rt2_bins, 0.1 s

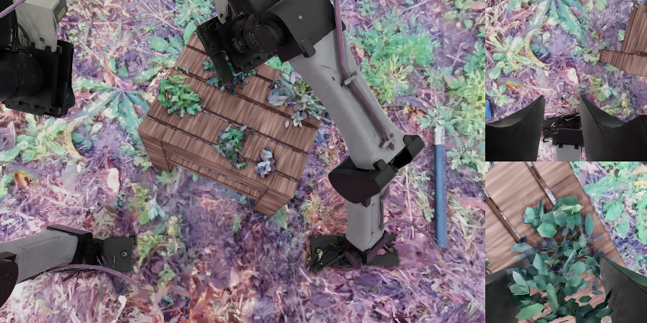R 339 -17 258, 41 33 -85, 57 -82 -5, 70. L 232 258 338, 53 -8 -85, -22 -97 -5, 36. Camera -19 10 850, 27 -6 -96, -2 -100 6

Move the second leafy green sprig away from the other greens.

0 128 128 128 128 127 128 153 128 128 128 128 128 128 151
